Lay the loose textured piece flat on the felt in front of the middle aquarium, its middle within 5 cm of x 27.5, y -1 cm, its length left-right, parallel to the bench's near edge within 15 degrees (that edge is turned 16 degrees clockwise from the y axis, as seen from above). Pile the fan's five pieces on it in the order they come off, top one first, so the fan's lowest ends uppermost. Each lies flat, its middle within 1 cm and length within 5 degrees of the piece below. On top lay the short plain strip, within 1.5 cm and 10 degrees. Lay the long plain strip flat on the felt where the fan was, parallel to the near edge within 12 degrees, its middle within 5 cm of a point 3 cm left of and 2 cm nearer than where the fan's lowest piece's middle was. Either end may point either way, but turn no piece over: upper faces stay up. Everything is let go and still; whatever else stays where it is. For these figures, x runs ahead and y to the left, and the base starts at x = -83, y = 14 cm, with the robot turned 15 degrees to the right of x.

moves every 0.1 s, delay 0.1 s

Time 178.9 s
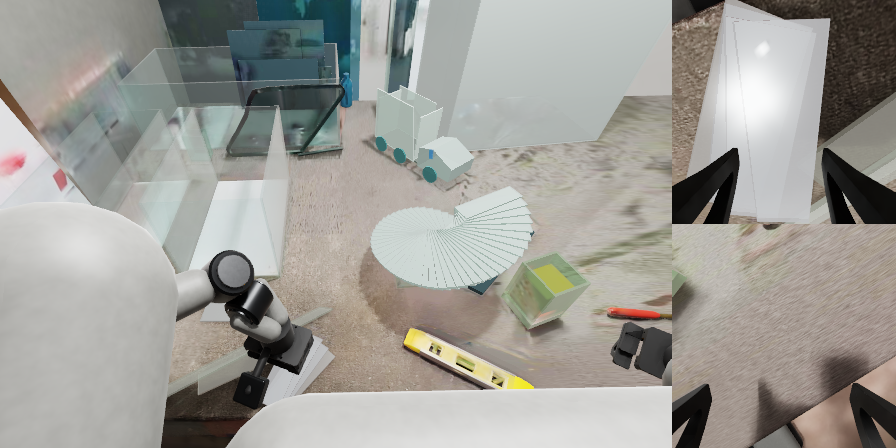C546 R625640307522591535585500448089e575607229 L474659314503600499406503534054e420566269

L500501503
L499501503
L499501503
L499501503
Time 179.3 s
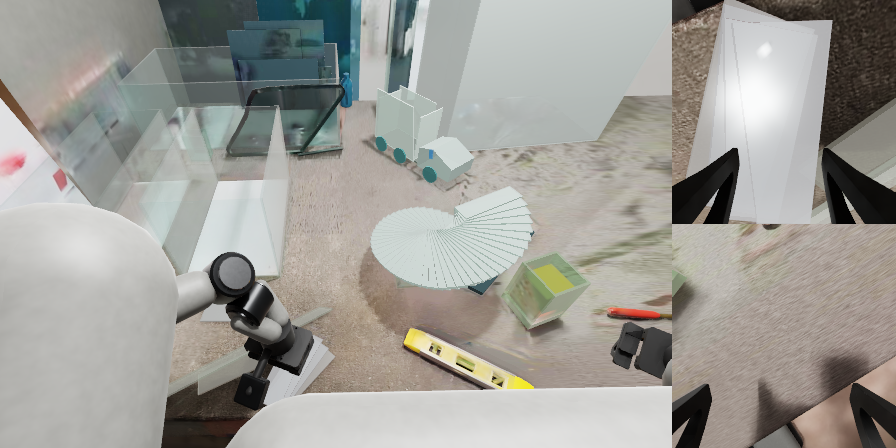C546 R625640307522591535585500448089e575607229 L475660314504600499406504534054e420566269

L500500500
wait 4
L500499500
L500499500
hold
hold
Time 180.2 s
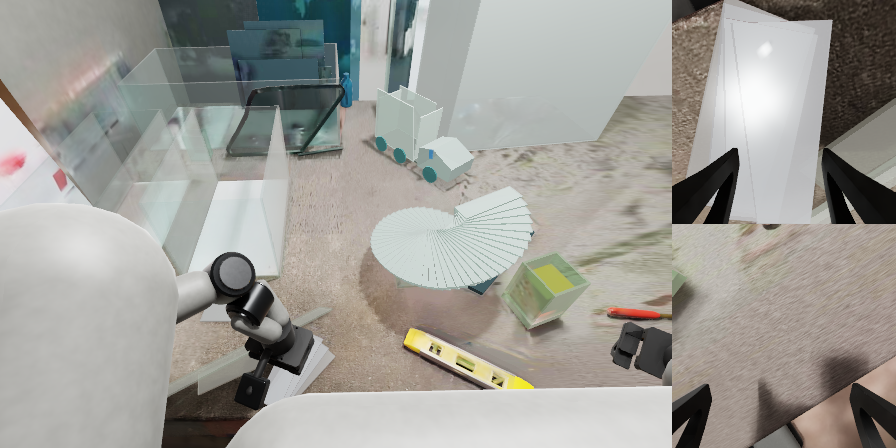C546 R625640307522591535585500448089e575607229 L475660314504600499406504534054e420566269

hold
L499500501500500500474
L499500501500500500474
L500499500500501500485
L499499501500500500486
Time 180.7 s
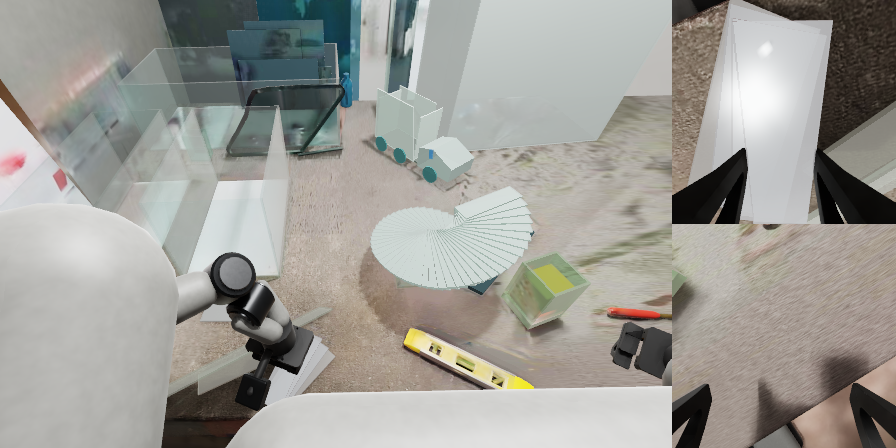C546 R625640307522591535585500448089e575607229 L475660314504600499406504534042e420566269

L499499501500500500486
L500499501500500500486
L499495501
L499490501
L497487503500496500490
L495485507500492500490
L492488510500486500490
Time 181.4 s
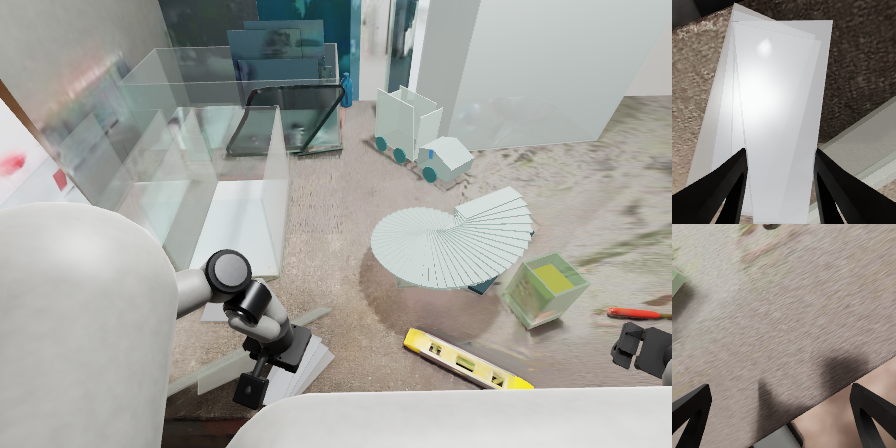C546 R625640307522591535585500448089e575607229 L474657313504600498405505530042e419564268

L489490513501482501490
L486492515501480501490
L486495514500479501490
L486496514500479501490
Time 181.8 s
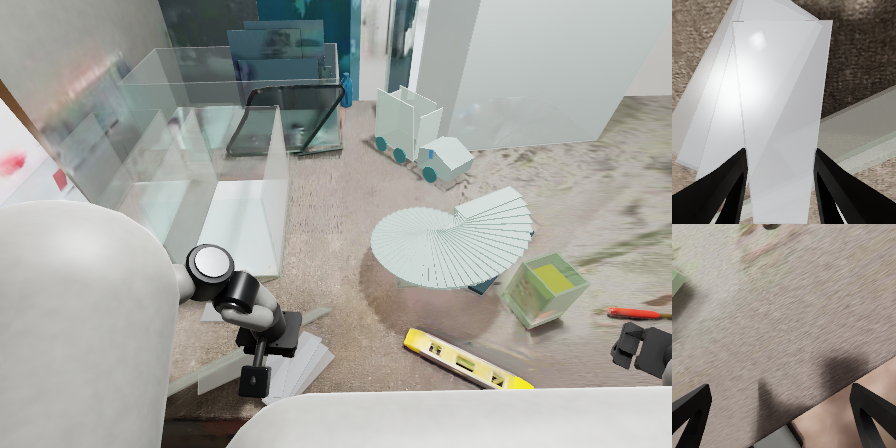C546 R625640307522591535585500448089e575607229 L471655318505600499400505505042e417560267

L486498512500480501490
L485498512500480501490
L486499510499479501490
L486499510499479501490
